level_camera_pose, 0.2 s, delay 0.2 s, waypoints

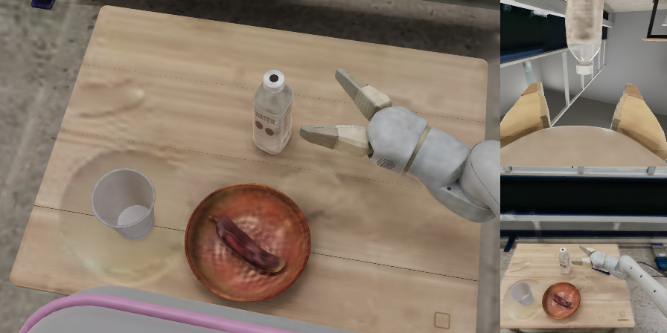R 111 848 491, -85 1 53, -53 0 -85, 107. Camera 1068, 0 91 41, 100 0 0
R528712373415501553447500415107

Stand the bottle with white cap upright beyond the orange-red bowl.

R528711373415501553447501415109
